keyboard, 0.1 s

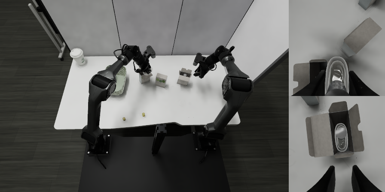R 327 783 598, -37 91 17, 42 -1 91, 21. L 21 767 620, 41 89 18, 42 -1 -91, 28. Camera 934, -1 88 48, 100 1 0

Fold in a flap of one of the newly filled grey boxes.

R> x1 L> a2 w3 x10
